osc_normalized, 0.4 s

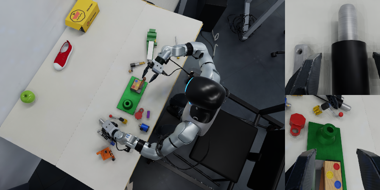R 289 -25 193, 17 87 -46, 93 1 36, 41. L 382 293 21, 73 -8 -68, -23 -96 -13, 53. Camera 156 274 1159, 11 -21 -97, -88 -47 0

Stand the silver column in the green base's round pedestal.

[0.000, 0.000, 0.000, 0.000, 0.000, 0.000, -0.04, 0.000, 0.000, 0.000, 0.004, -0.001, 0.000, 0.68]
